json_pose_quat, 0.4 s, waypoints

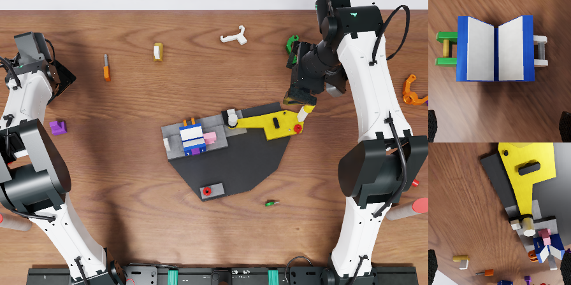R 437 -151 173, 5 35 -94, -99 16 1, 94. L 470 464 62, 29 41 -87, 80 -61 -2, 92. Camera 41 24 908, 32 0 -95, 0 -100 0
{"right": {"position": [0.437, -0.151, 0.173], "rotation": [0.133, -0.637, 0.750, 0.118], "gripper": 0.094}, "left": {"position": [0.470, 0.464, 0.062], "rotation": [0.122, -0.866, -0.427, -0.229], "gripper": 0.092}}

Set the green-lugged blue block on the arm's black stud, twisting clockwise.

{"right": {"position": [0.436, -0.150, 0.179], "rotation": [0.141, -0.637, 0.748, 0.118], "gripper": 0.095}, "left": {"position": [0.475, 0.472, 0.060], "rotation": [0.115, -0.865, -0.431, -0.231], "gripper": 0.093}}
